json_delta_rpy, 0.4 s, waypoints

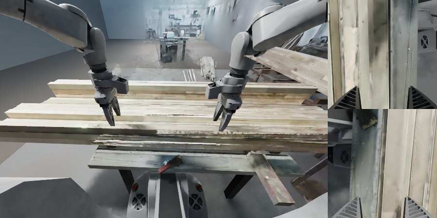R 190 -234 982, 0 1 -100, 100 3 0, 61. L 217 263 990, 1 -1 -100, -100 5 -1, 66. Base. Camera -229 25 1377, 81 0 -59, 0 -100 0

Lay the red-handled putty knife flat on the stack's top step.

{"right": {"position": {"x": -9.0, "y": 20.9, "z": 1.0}, "rotation": {"roll": 0.0, "pitch": 0.0, "yaw": 1.9}}, "left": {"position": {"x": -5.5, "y": 0.5, "z": 12.1}, "rotation": {"roll": 0.1, "pitch": -0.1, "yaw": -0.1}, "grip": 0.57}, "base": {"forward": -0.2, "left": -0.1, "turn_left": 0.0}}
